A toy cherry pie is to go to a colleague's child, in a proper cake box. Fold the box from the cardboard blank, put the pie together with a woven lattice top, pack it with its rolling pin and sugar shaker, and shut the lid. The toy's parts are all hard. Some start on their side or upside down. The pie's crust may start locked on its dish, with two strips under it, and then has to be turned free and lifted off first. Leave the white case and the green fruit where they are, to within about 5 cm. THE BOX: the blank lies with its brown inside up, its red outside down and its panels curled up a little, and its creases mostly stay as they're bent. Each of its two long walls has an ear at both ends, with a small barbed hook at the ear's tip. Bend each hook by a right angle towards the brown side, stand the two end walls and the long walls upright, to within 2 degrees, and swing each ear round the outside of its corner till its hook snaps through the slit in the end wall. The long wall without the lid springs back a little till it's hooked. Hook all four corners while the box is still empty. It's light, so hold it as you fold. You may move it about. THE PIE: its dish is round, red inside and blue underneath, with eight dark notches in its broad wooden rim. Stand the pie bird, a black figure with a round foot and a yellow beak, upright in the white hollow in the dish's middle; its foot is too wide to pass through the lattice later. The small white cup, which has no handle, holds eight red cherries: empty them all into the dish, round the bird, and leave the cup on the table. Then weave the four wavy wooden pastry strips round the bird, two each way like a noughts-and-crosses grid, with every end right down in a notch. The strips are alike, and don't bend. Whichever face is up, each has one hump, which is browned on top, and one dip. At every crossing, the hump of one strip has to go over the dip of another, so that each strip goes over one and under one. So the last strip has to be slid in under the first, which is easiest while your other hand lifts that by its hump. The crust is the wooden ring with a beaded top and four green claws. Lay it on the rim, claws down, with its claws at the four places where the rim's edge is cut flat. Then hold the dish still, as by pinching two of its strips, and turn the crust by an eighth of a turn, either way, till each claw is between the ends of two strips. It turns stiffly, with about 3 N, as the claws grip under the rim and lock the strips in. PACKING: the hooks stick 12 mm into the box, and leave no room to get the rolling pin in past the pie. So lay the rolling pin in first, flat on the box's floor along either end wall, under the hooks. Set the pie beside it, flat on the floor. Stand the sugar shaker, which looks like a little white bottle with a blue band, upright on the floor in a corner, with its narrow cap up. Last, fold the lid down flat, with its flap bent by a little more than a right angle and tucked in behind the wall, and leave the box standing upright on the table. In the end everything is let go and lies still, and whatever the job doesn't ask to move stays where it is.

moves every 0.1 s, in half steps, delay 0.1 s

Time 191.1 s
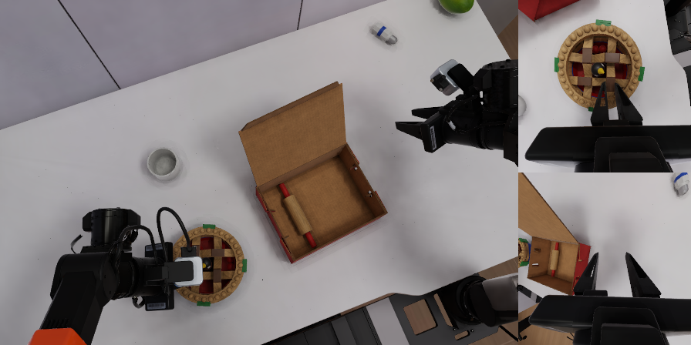C577 R567685322445573541577525559045 L472702251552585503509499400013

R569498615534506501500 L504494502
R558508611535506499500 L503498499
R530526610530504495500
R510540610526504494500
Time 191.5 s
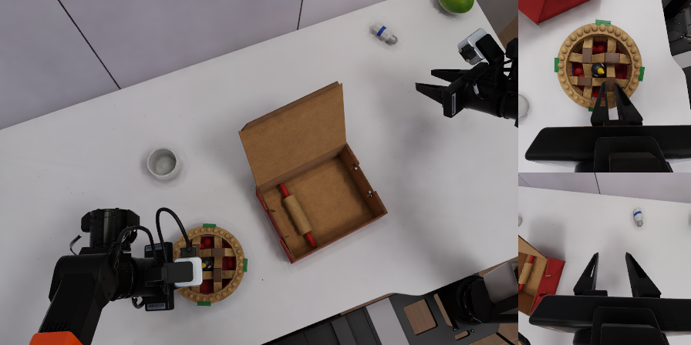C577 R576686342442562554576516563045 L472701251553585504509500400013

R494554608524504495500
R489560608524504495500
R487562603521504496500
R487560603521504496500
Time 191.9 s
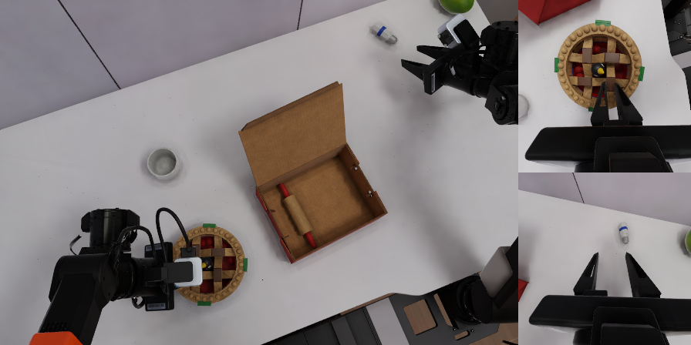C577 R573698360443555561576507565045 L472701251553585504509500400013

R495544580517506496500
R499526558514506497500
R506502537510506496500
R511480526512506496500
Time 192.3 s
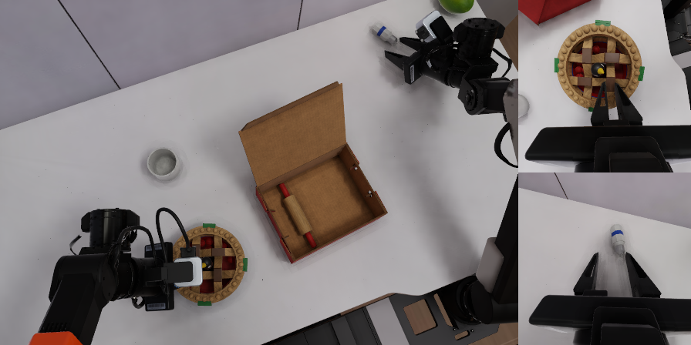C577 R570710371443553563576503565045 L472701251553585504509500400013

R513468521512504498500
R514466519512504498500
R514466519512506496500
R514468519512506496500
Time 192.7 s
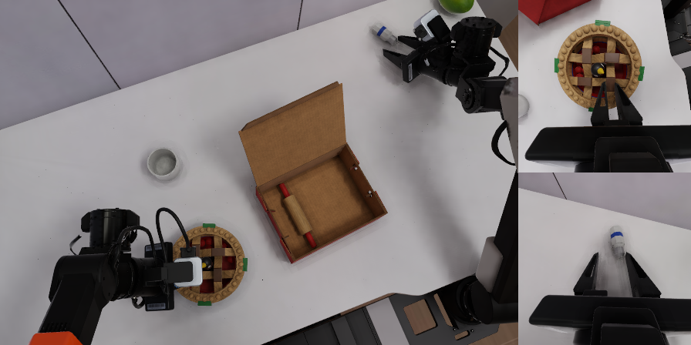C577 R570710372443552564576503565045 L472701251553585504509500400013

R510474513509504499500
R507480509506502500500
R504490506
R503496503
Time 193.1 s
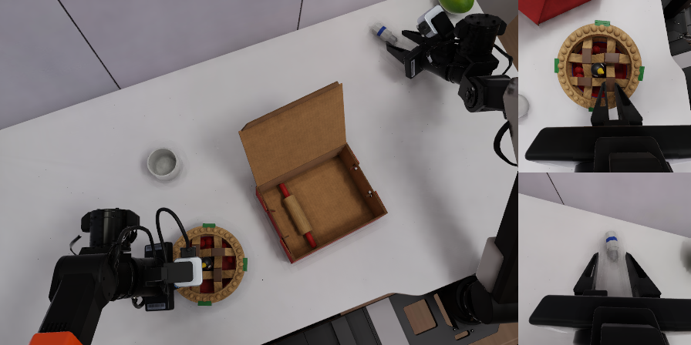C577 R571707374444550566577500564045 L472701251553585504509500400013

hold
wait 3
R504502502498492499500
R507502503499484497500
R508504506500482500500
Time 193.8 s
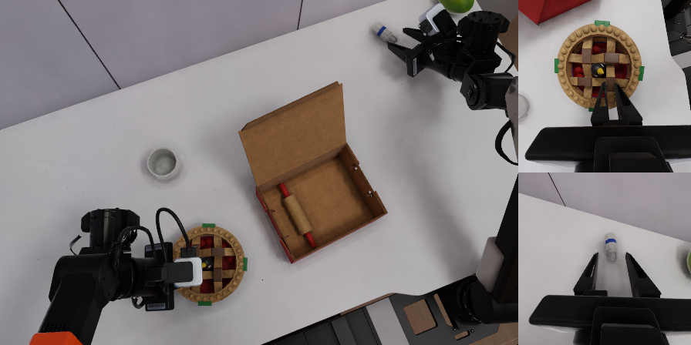C577 R571705374442549565574499567045 L472701251553585504509500400013

R507512505497480501500
R503514503496488500500
R503512503
R498510499
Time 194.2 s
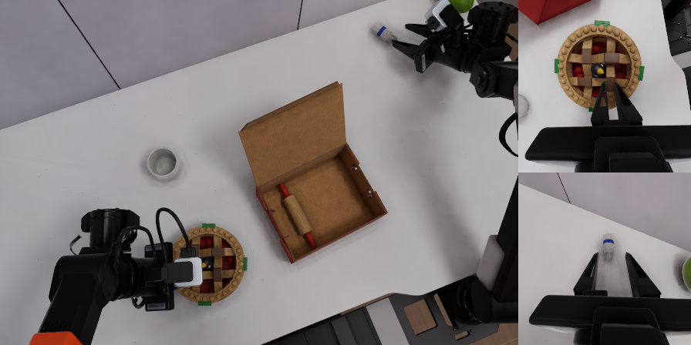C577 R573705376436549559567498574045 L472701251553585504509500400013

R497508497
R497506497
R499504497
R499504497
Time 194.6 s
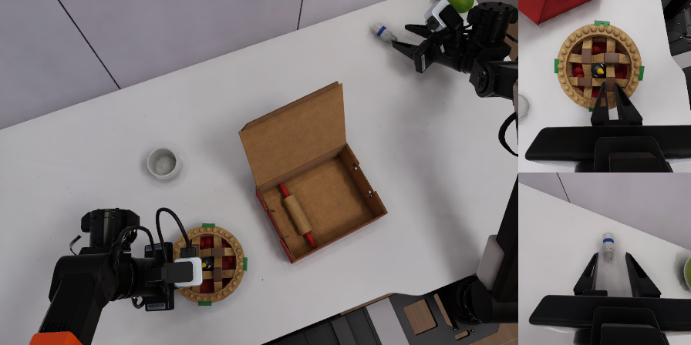C577 R573706376436550559567499574045 L472701251553585504509500400013

hold
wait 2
R487506505
R472512510
R465520516
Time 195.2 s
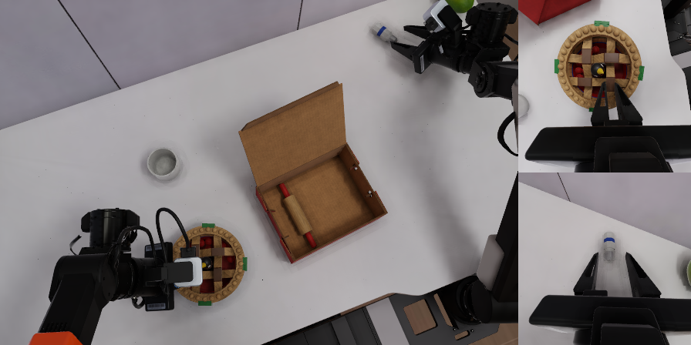C577 R572707376436550558567499574045 L472701251553585504509500400013

R467520521
R479518519
R484516513
R492508508502502501460
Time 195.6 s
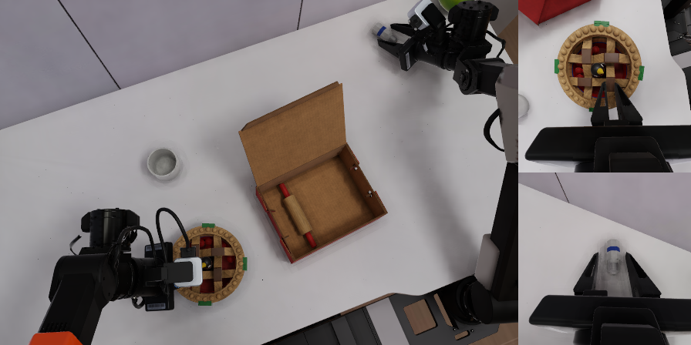C577 R566710379436550558567499574045 L472701251553585504509500400013

R496502505502502501460
R499500502500500500469
R498500499500500500479
R500502500500500500479
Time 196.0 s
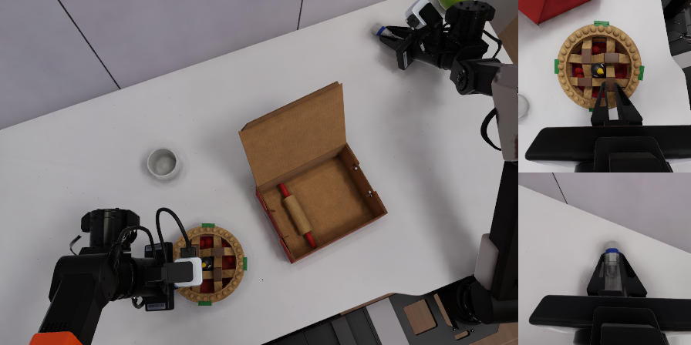C577 R566710380436549559567499574022 L472701251553585504509500400013

R500500500500500500479
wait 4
R499482497
R501462498
R503462477479510509490
R505460461463520517490
R508468445448528520490
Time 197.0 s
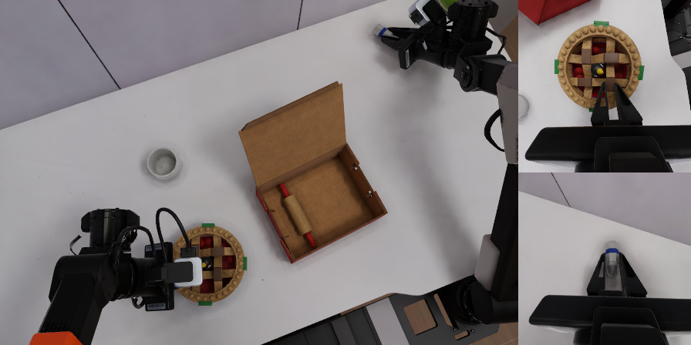C577 R566708377437553556571511570022 L472701251553585504509500400013

R510476439441534521490
R510480435441536521490
R508482434441538521490
R508480434440538518490
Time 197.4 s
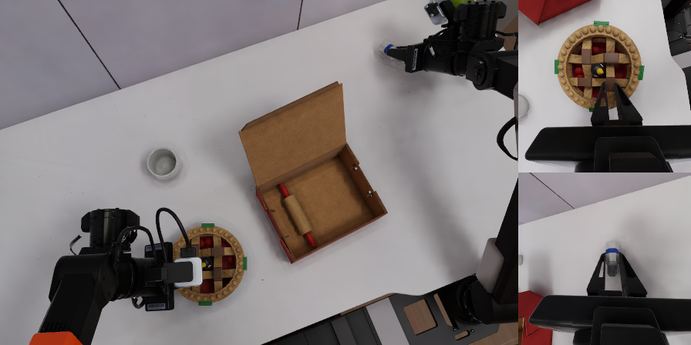C577 R568706365440566545580548537022 L472701251553585504509500400013

R509480437441538517490
R510480439444542514490
R511480437443544511490
R510482435442544508490
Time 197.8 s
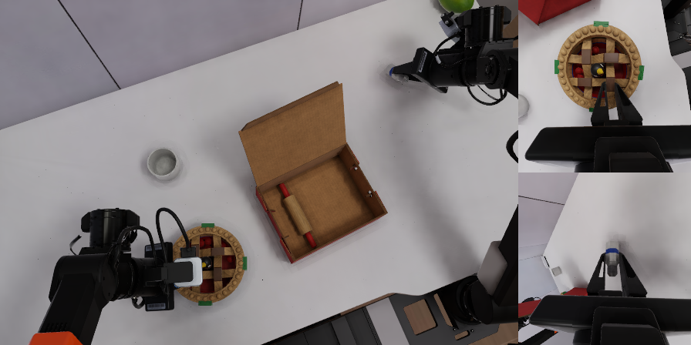C577 R570705351443576531576563486022 L472701251553585504509500400013

R509484437443544507490
R509486437446544505490
R509488437445546503490
R510488435444546500490
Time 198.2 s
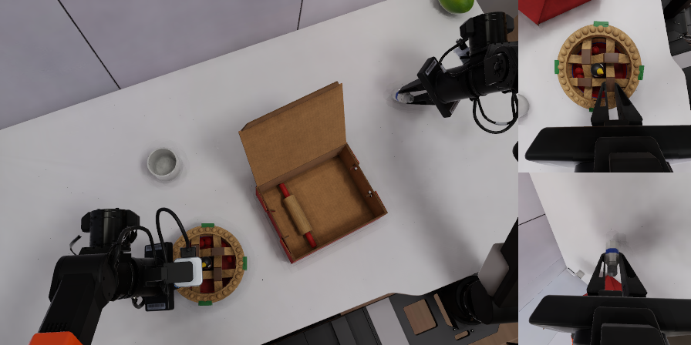C577 R572704338447583515560550437022 L472701251553585504509500400013

R509486437444546498490
R511488437448546495490
R510490439448544494490
R507490453463532495490
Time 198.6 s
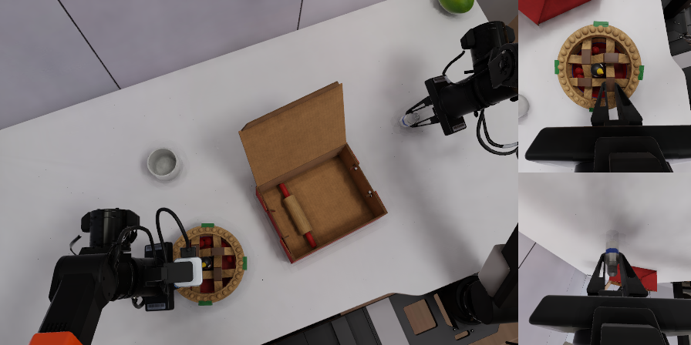C577 R574703325450587498532516407022 L472701251553585504509500400013

R506494470476520496490
R504494486490510498490
R502496494
hold
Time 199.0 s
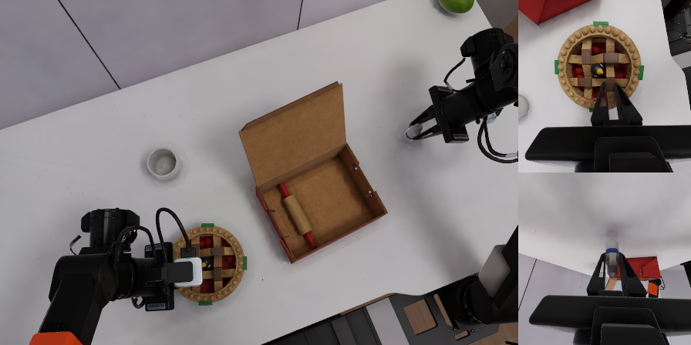C577 R574702320451587490520500402022 L472701251553585504509500400013

hold
hold
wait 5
R502510501502500494490
R504520502506500492490
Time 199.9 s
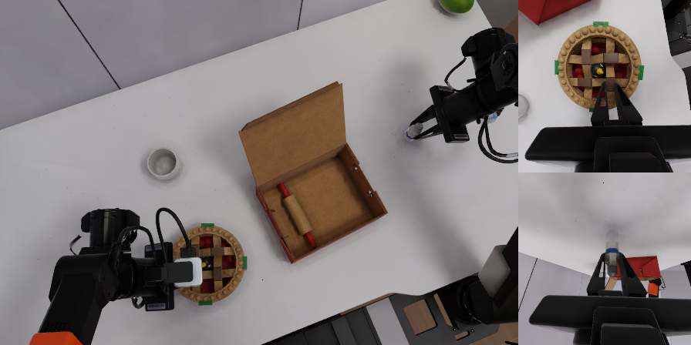C577 R575702320452587491520501402022 L472701251553585504509500400013

R500526500504500495490
R499526497
R498520499
R498514499
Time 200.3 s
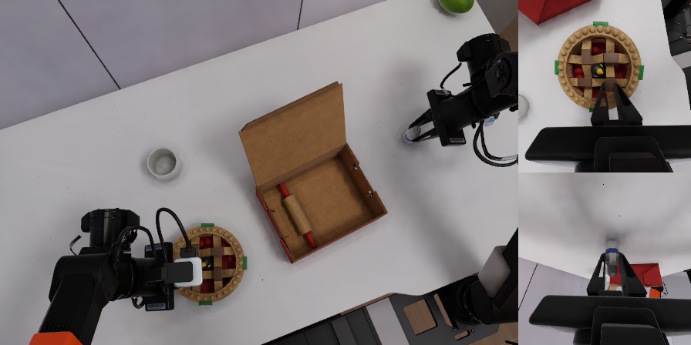C577 R575706320454589493519503402022 L472701251553585504509500400013

R498508499498498499527
R498506499498498499527
R498504499500498500522
hold
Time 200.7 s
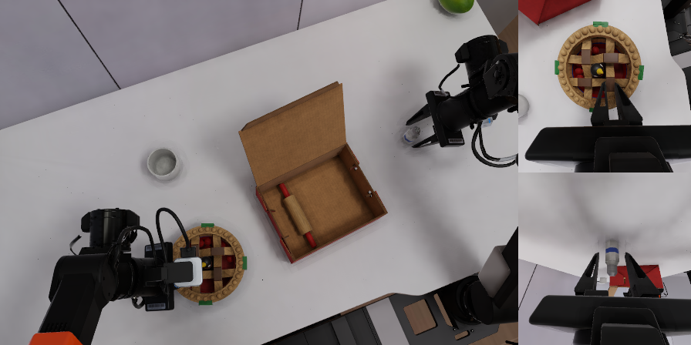C577 R575707320455589493519502402045 L472701251553585504509500400013

hold
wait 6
R512480503
R522460505
R516432502511488500500
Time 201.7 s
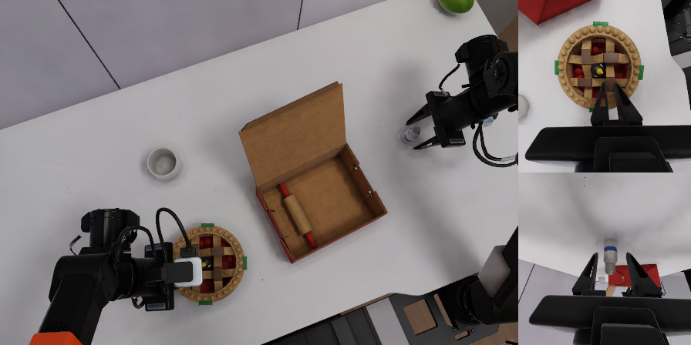C577 R576706319455589492521502402048 L472701251553585504509500400013

R503416497519474501500
R480402485529456503500
R464400478538440503500
R452406469542436504500
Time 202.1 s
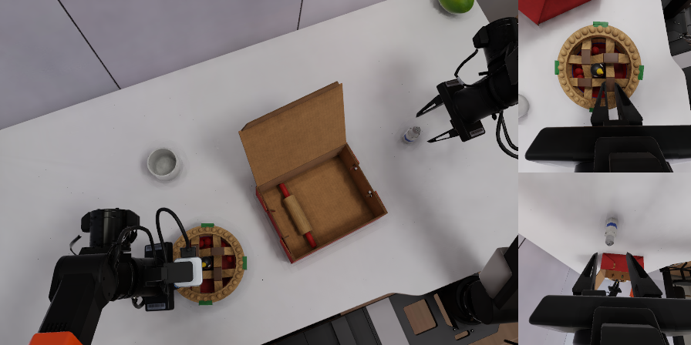C577 R575691318456589493544515412048 L472701251553585504509500400013

R449414466542436504500
R454438465536434502496
R459458470533432499500
R460476470529432499492
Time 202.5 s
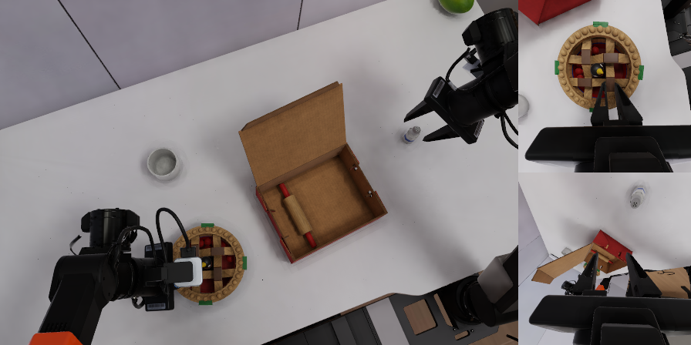C577 R566678311457590496579535450046 L472701251553585504509500400013

R458484471527430498494
R456490471529430499492
R453494472528430501494
R454498470525430502492
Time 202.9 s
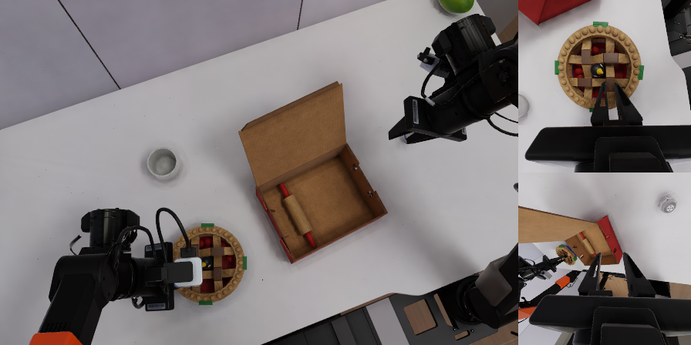C577 R557675306461592493592539503036 L472701251553585504509500400013

R454500470525432502494
R453498472525430502492
R452498469525430502494
R454500470525430502495
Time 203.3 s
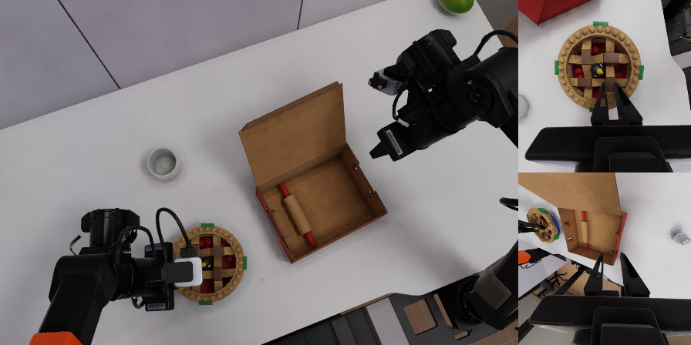C577 R548675300465593491576534555026 L472701251553585504509500400013

R454502470525430502500
R455502473524430504500
R457504473524430506500
R453512472521430502500
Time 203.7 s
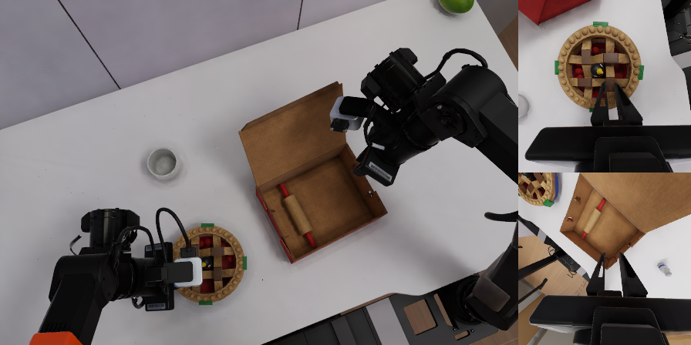C577 R540676294468594491536521591023 L472701251553585504509500400013

R450520468522430500500
R449536466518428499500
R451544467516428498500
R459556470514436497500
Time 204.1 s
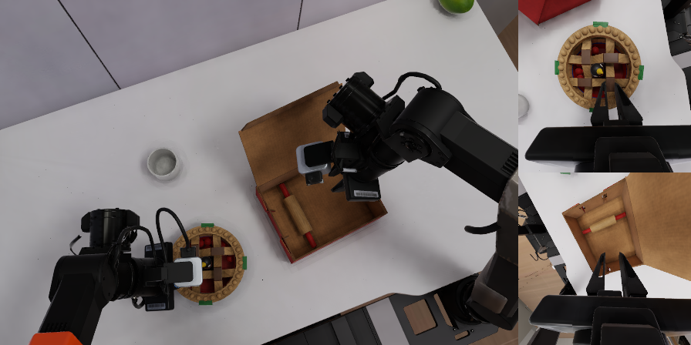C577 R530680288472596490484506599023 L472701251553585504509500400013

R461560473512442498500
R480568485505468498500
R493572495501494498500
R506558500
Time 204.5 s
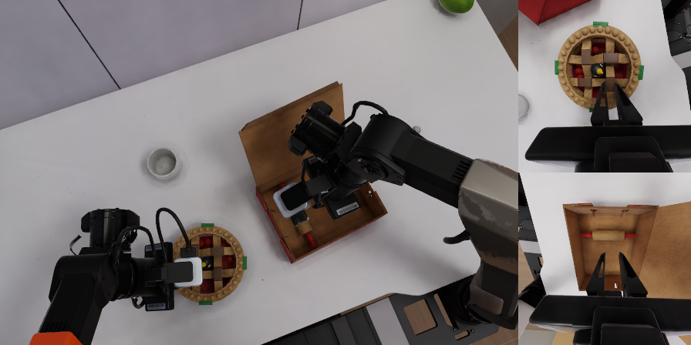C577 R524692284476596489454499589023 L472701251553585504509500400013

R506538500
R503518503
R501504503
hold
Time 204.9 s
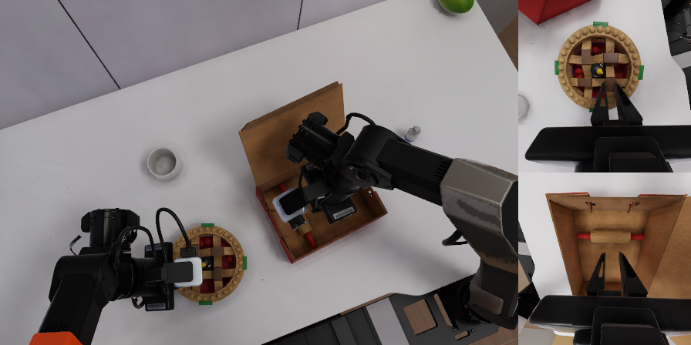C577 R524700283477597488454500589023 L472701251553585504509500400013

R500498504
R500498504
R500498504
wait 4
R501514498
R500528496
R503548493
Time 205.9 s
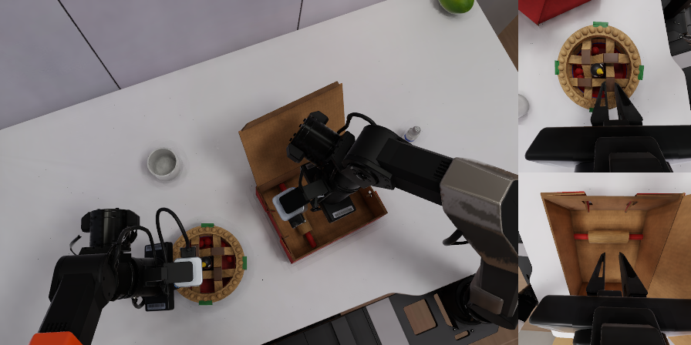C577 R524701284476597489454499589023 L472701251553585504509500400013

R502560490
R500548489
R496532490
R489514489
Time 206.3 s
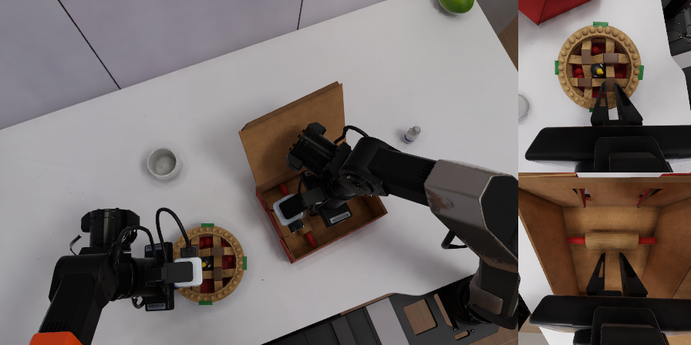C577 R524709283476597489455499589023 L472701251553585504509500400013

R485506489
R483502489
R483502489
R486504488
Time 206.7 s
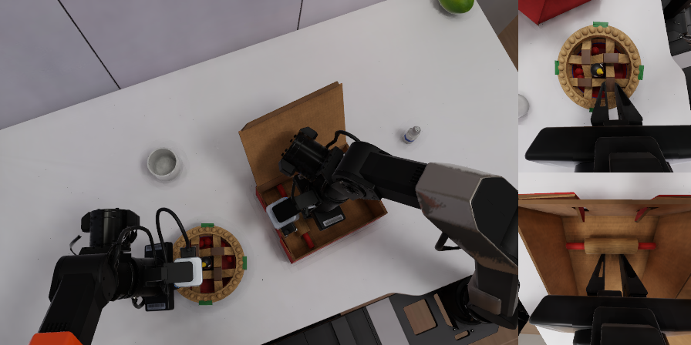C577 R521710282476596489455498589023 L472701251553585504509500400013

R486504488
R486504488
R485504489
R487504490
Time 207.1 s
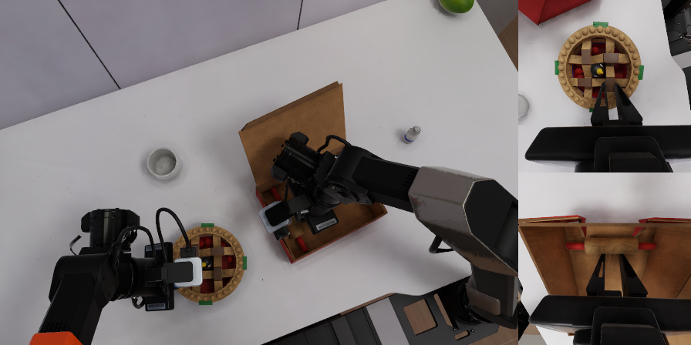C577 R518710280476596489455498589023 L472701251553585504509500400013

R490504492
R493504491
R493502491
R494502493
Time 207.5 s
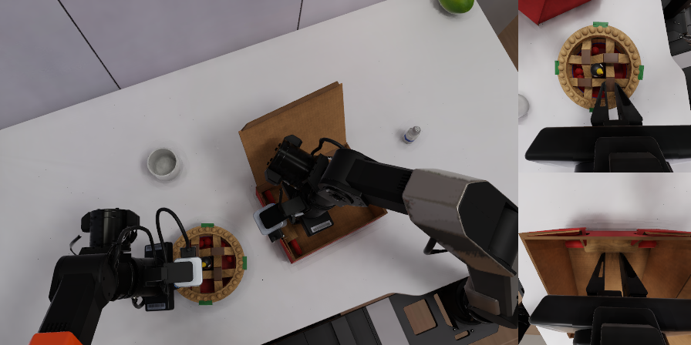C577 R516710279476596489455498589023 L472701251553585504509500400013

R496504494
R500504496
R500502496
R500502496
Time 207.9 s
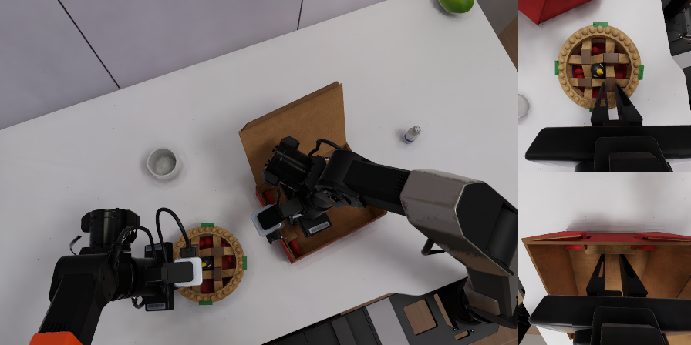C577 R515710279476596489455499589023 L472701251553585504509500400013

R500502496
R502502496
hold
hold
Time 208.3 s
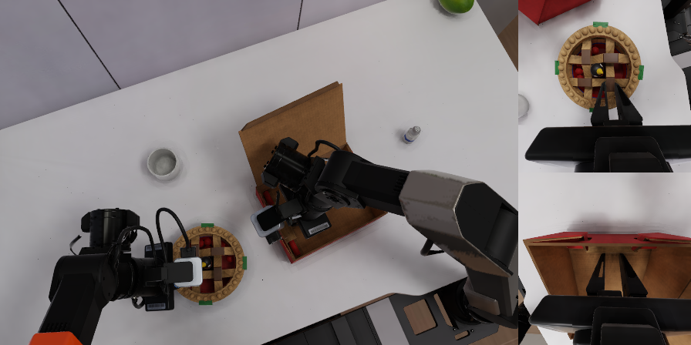C577 R515710278476597489454499589023 L472701251553585504509500400013

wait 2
R507498503
R513494505
R520464510
R524434515
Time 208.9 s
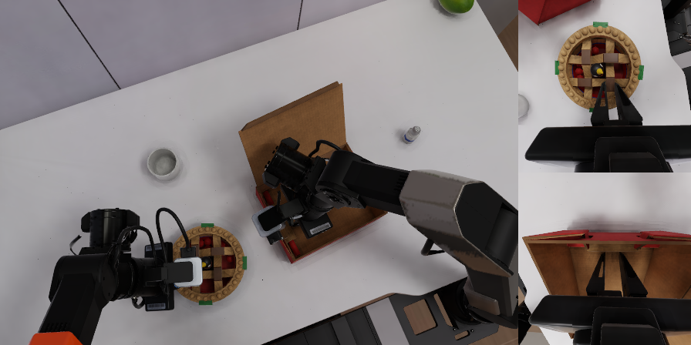C577 R517710278478597488454501589023 L472701251553585504509500400013

R520408519 L502484501500498500490
R521400517501500507500 L504470500503494499490
R525402519501500507500 L509448504504490500490
R526404520 L514434504507488499490
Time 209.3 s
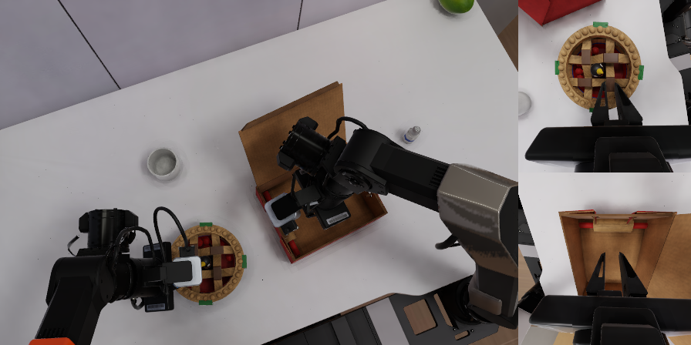C577 R522695281478597488454501589023 L473698251553584506512499401013

R549432538505534504500 L526432511509482499490
R571462553507564505500 L535436515509476499490
R589480557508576506505 L551442519508470501490
R588480554509576510505 L562446524508464501490
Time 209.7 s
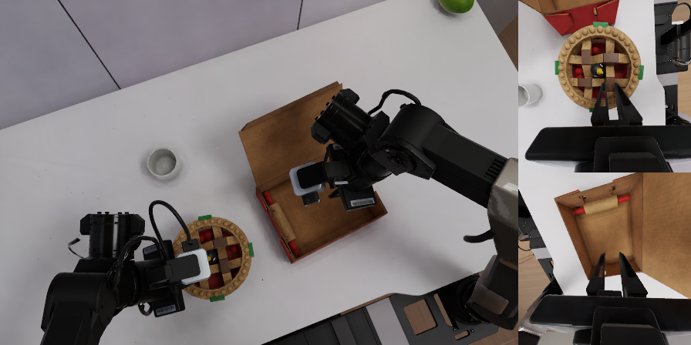C577 R533685289475597496482499598023 L478687253551584515530499404013

R589482552510574513510 L572456526509466499490
R590486555511576511508 L575462527509466499490
R590488555510576513510 L578478531506466500490
R590488555512576514506 L582490532506468500490
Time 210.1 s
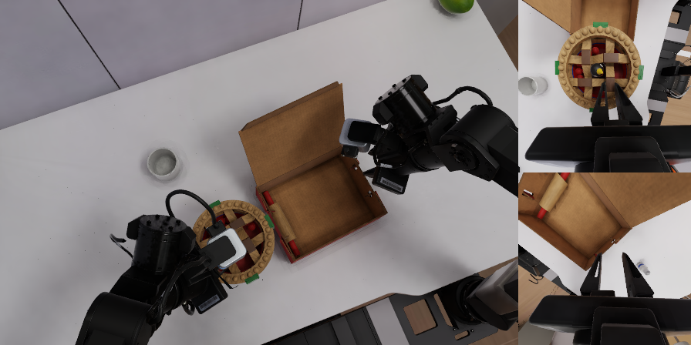C577 R550684300473595515537496593035 L490681258543585531557501418013

R588498554512576514500 L584498533504468502490
R583508550511572515500 L586502534502466501490
R579534548511566515500 L585504536502466501490
R578554546512560514500 L585508536502466501490
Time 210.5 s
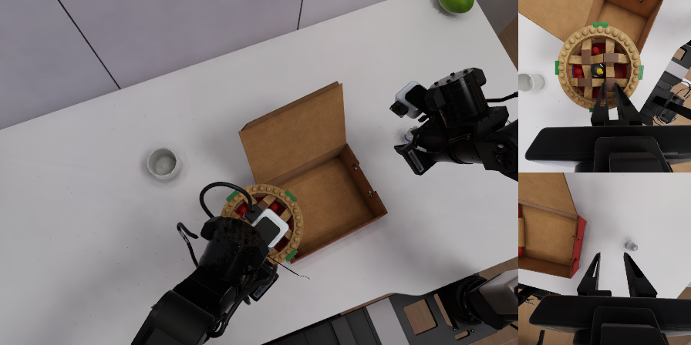C577 R566686311477591534579497561039 L504680264532585543577502437013

R559550531507544509500 L583510535499464502490
R540538519502528505500 L583514535498464504490
R517516511503512503500 L577518532500472504490
R508506506 L570524529500480504490
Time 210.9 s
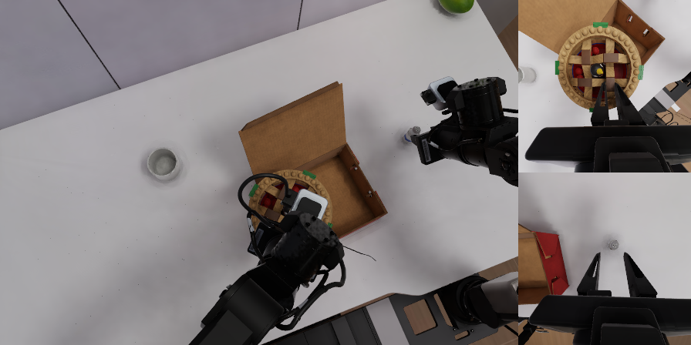C577 R576694316483588544593500537039 L518679271520584550592502460013

L558530527498486504490
L552530526499490502490
L545530523501492503490
L541526521501492503490
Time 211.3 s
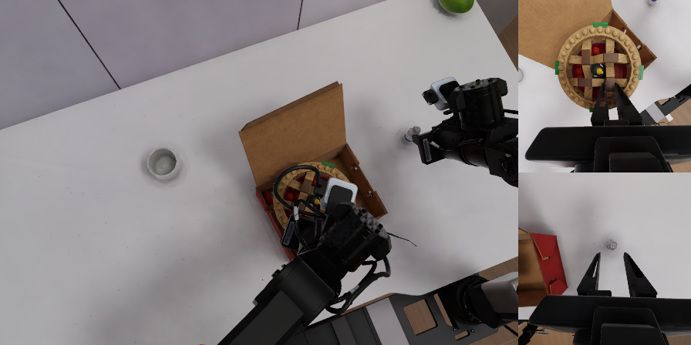C577 R577695316483588544593500536039 L528683275514585551595502470013

L532520516501494503490
L524516515
L512510507
L504504506
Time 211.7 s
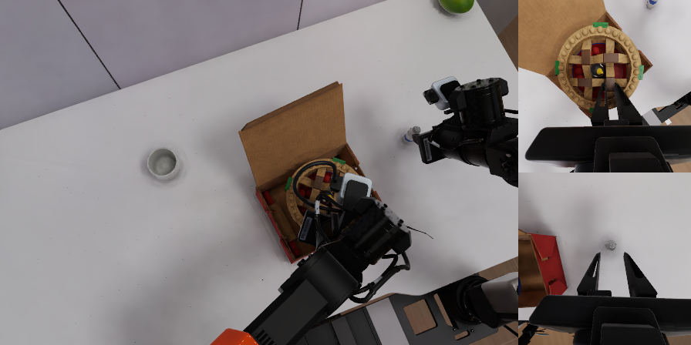C577 R577695317483588544593500536039 L533686277512585551596503472013

L500498504
L500496504
L500496504
L500496504
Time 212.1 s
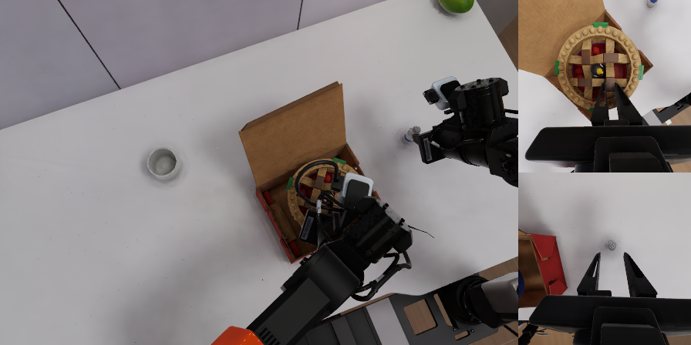C577 R577695317483588544593500536039 L533686278512585551596503472013

L501496503
hold
hold
hold
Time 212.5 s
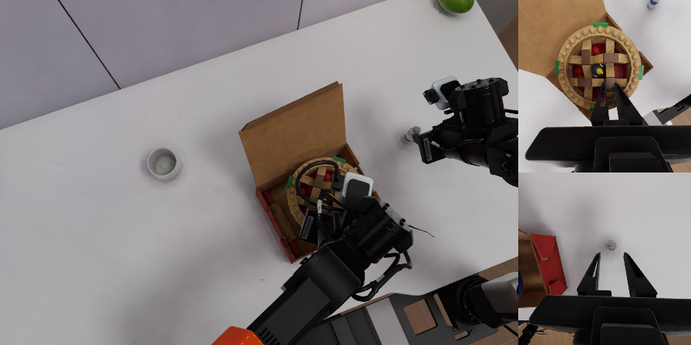C577 R577695317483588544593500536039 L533686278511585552596504473013

L501500503502500501490
L501502507506502502490
L501516507506504502490
L498526504
L496536500
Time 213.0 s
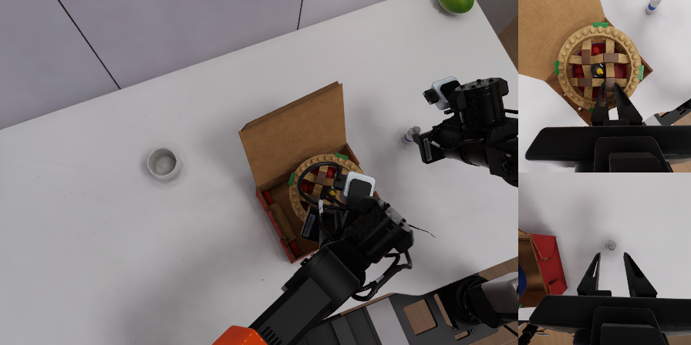C577 R577695317483588544593500536039 L534688279512583555596505472013

L497538503
L497540503
L497542501
L497540501
